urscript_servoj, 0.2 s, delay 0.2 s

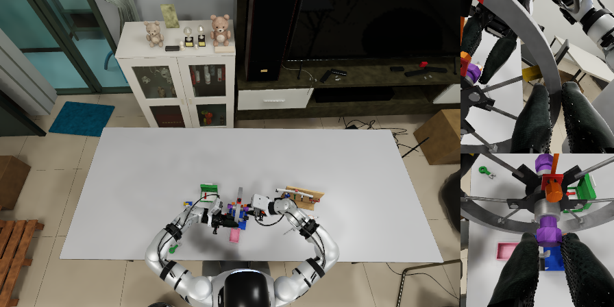R joints -81 -72 72 -7 75 35 44, 296 -40 234, 15 77 -62, 98 -19 0, 18. L joints -72 68 -79 -5 -101 15 -61, 235 13 272, -18 -98 -1, -86 16 49, 10. Camera 28 42 1169, 49 -1 -87, -1 -100 0
servoj([-1.4094, -1.2569, 1.2499, -0.1260, 1.3065, 0.6057, 0.7604]) # right
rq_move(195) # right
servoj([-1.2516, 1.1902, -1.3828, -0.0804, -1.7629, 0.2676, -1.0575]) # left
rq_move(221) # left

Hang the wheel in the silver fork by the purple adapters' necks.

servoj([-1.4120, -1.2521, 1.2543, -0.1192, 1.3008, 0.5937, 0.7754]) # right
rq_move(160) # right
servoj([-1.2507, 1.1898, -1.3825, -0.0877, -1.7636, 0.2665, -1.0516]) # left
rq_move(255) # left
